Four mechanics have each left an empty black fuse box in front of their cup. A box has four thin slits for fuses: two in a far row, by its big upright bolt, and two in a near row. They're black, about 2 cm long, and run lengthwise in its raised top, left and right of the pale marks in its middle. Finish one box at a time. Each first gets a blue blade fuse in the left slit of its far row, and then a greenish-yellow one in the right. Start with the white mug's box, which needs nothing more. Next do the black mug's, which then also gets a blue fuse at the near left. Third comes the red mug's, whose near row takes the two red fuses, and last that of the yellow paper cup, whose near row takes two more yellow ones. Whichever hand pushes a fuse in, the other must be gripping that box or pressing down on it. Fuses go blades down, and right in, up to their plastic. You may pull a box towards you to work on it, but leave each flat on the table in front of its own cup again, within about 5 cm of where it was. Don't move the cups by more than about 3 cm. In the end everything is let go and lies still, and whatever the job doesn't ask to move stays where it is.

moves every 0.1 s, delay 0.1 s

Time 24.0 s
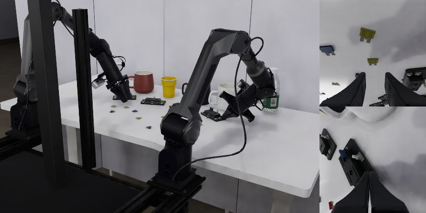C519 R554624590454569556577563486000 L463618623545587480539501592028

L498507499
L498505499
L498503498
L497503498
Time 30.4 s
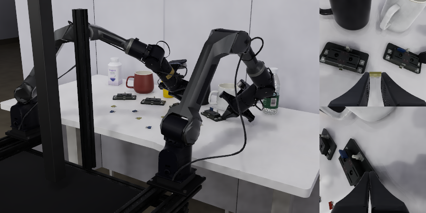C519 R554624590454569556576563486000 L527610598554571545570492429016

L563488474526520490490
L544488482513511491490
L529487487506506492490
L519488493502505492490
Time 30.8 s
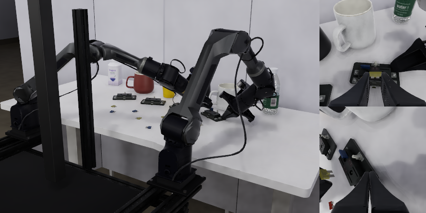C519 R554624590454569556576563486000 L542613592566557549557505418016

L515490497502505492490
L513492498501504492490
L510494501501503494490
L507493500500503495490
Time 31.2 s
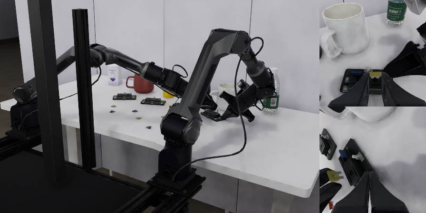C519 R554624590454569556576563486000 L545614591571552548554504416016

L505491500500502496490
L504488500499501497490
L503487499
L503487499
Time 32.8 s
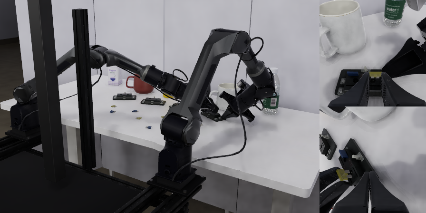C519 R554624590454569556576563486000 L546618592573552545551503414016

L505491499499502498490
L504491499
L504491499
L503491499
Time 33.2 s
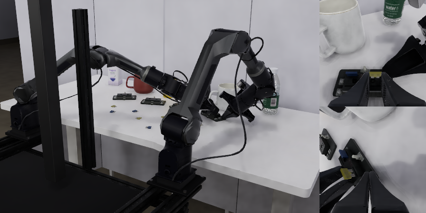C519 R554624590454569556576563486000 L547618592573552545551503414016

L503491499
L503491499
L503491499
L503491499
L503491499
L503491499
L503491499
L503491499
L502492499
L502492499
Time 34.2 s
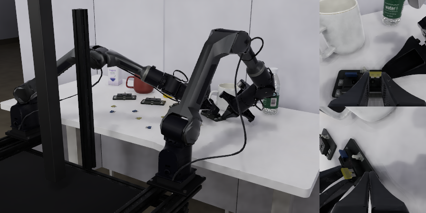C519 R554624590454569556576563486000 L547618592573552544550502414016

L502492499
L501492499
L501492499
L501492499
L501492499
L501492500
L501493500
L501492500
L501492500
R500510496497499499500 L501495500
R499520492494499499500 L501498500501500498490
R499525489493499500500 L502498501
R499530488492499500500 L502499501501500498490
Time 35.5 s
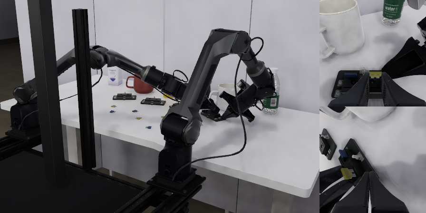C519 R554624590454569556576563486000 L547617592574551544550501414016

R499529488492499500500 L502501500
R499528488492499500500 L502501500
R498528488492499500500 L501502500
R498528488492499500500 L501503500
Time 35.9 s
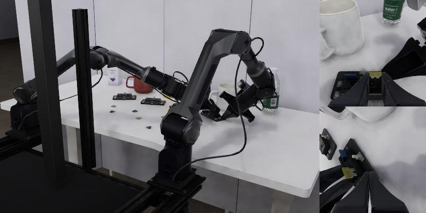C519 R554624590454569556576563486000 L548618592574550544550501414016

R498527488492499500500 L500502499
R498528488492499500500 L500499499
R498511495497500500500 L500497500
R499494502501500500500 L500497500
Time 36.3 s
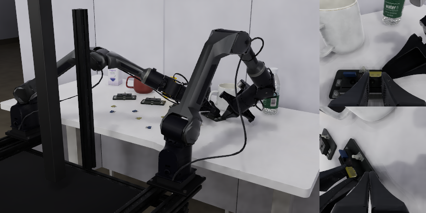C519 R554624590454569556576563486000 L548619592574551544551501414016

R499496501 L500498500
L500497500
L500498500
L500498500
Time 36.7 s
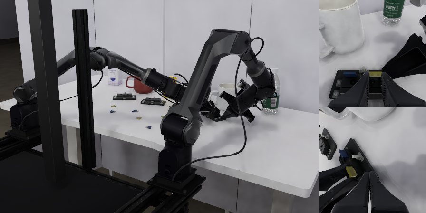C519 R554624590454569556576563486000 L548619592574550544550501414016

L500498500
L500498500
L500498500
L500498500
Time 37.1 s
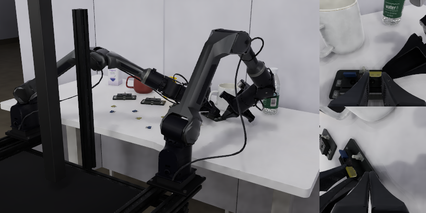C519 R554624590454569556576563485000 L548619592574550544550501414016

L500498500
L500498500
L500498500
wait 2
R500511496497500500500 L500498500500500500514
R500522491494500499500 L500498500500500500508
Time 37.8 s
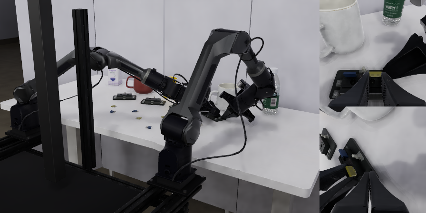C519 R554624589454569556576563485000 L548619592574550544550502414018

R500521492495500499500 L500497500500500500505
R499519493495500500500 L500497500
R499509496498500500500 L498489499
R500500501500500500500 L497481498
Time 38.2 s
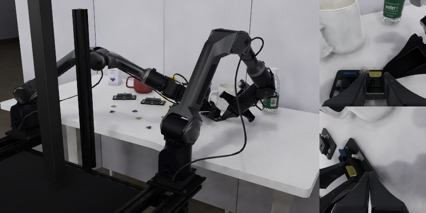C519 R554624589454569556576563485000 L548619592574550544550502414024

R500492501 L496473497
R500485501501500500500 L495469496
R501476502 L489476498500499501500
R500468503 L483486500500499503500
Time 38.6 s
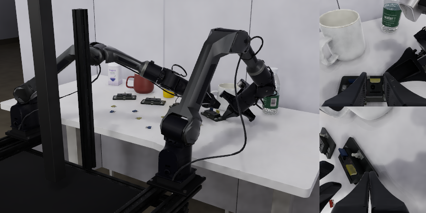C519 R555622589455570555577562484000 L546610592575550544550501413024

R497467505503499500500 L460492504491493506500
R494468506504498498500 L440494508481488508500
R484459515503503495500 L429495511468479507500
R474448523502507492500 L426498513460472505500
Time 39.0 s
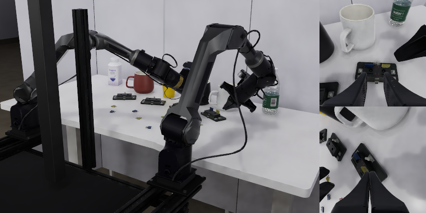C519 R554612590458571557579559485000 L530607593567562541558492419024

R467452529499518494500 L430503515457467503500
R466463531497527497500 L433507513456464503500
R467481530497533503500 L437509511457463502500
R470492530498535507500 L440509508457463501500
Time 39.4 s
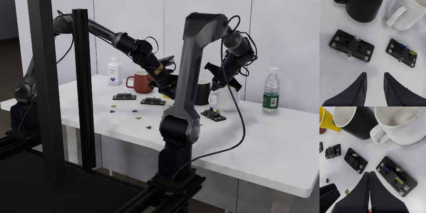C519 R542599600476575562577554465000 L507607599549582530584464459024

R470509531498534510500 L443509507458462500500
R468520532498532512500 L445509506459461500500
R473528527497523510500 L448509505461460500500
R478537522496515508500 L449509505462459500500
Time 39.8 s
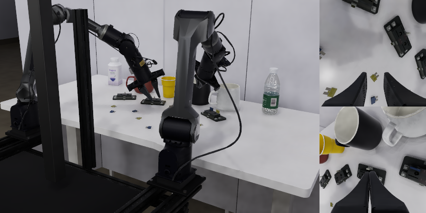C519 R531602610491575566554560440000 L487610603540591511590459517024

R486533514495507505500 L449509506463458500504
R492525509496503503500 L449510506464457500500
R496519503497499503500 L446511506466455500500
R498516501499498504500 L444511506467454500500
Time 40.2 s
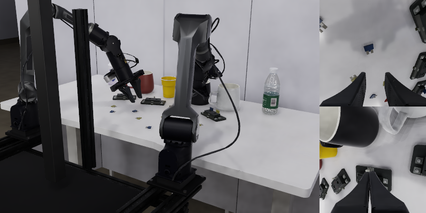C519 R527612612491578562548558434000 L469613607538592494568476570027

R499513501500497504500 L448510506474460500500
R499513499500498505500 L454509506480467500500
R499511498499498504500 L467507504488479500500
R498509498499499503500 L478505502493487500500
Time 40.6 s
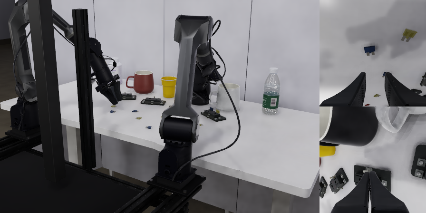C519 R527614613487577563548561436000 L452616610541590489534496594027

R498507499 L490506500496494500500
R498506499 L497509499496498499500
R499506499 L501510499497499498500
R499506499 L502511499
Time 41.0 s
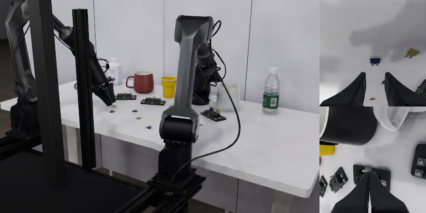C519 R527614612487576563548561437000 L450617610543589488529499596027

R499506499 L501509499
R499506499 L501507499
R499506499 L500505500
R499506499 L500505499
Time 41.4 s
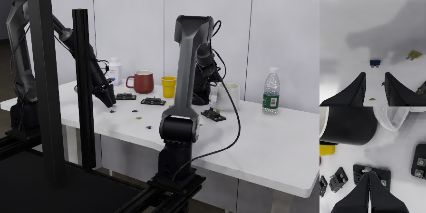C519 R527615612486576563548561436000 L450618610544589488529499596027

R499505499 L500505499
R499502499 L500505499
L501505499
L501504499
L500504499
L501504499
L501504499
L501504499
L501504499
L501509499497500502500
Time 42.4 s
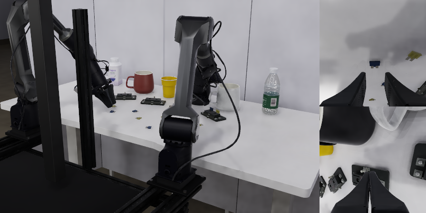C519 R527616612486577563547561436000 L450619610544589488529499596027

L501514499497500502500
L502514500497500502500
L502513501
L501512501499500502500
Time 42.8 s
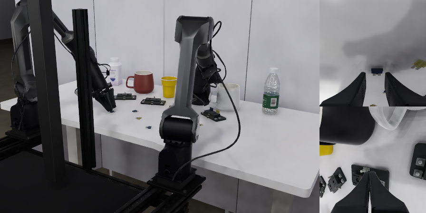C519 R527616612486577563547561436000 L450623609541590484529503596027

L499511500499500502500
L500506500
L501503501
L500504500
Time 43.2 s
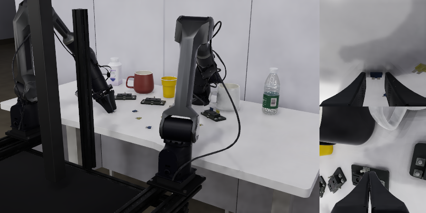C519 R527616612486577563547561436000 L450624610541590485529503596027

L500504500
L500504500
L499504500
L499504499
L499504499
L499504499
L499504499
L499504499
L499504499
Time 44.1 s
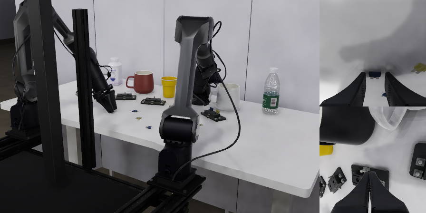C519 R527616612486577563547561436000 L451624610541590485528504596027

L498503499
L498503499
L498503499
R500508498498500501500 L498504499500501501493
R499515497496500503500 L498504499500500501493
R499520497496500503500 L498503499500500501476
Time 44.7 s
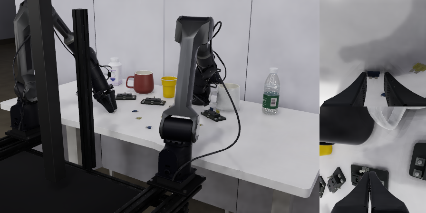C519 R527618612485578561546560435000 L451624611542590486527503596022

R499520499497499503500 L498503498499501501479
R500515500 L498502498499501501485
R500511500499499500500 L498502498499501501485
R500508499498499500500 L499492499500500500485
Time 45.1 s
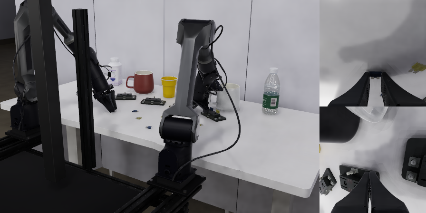C519 R527624611483579559544559433000 L451624611541590485527503596016

R499508497 L500482499
R498512495497498500500 L507477500502503497490
R498517493495498500500 L516472501505506493490
R497521491494498500500 L533467504518517485490
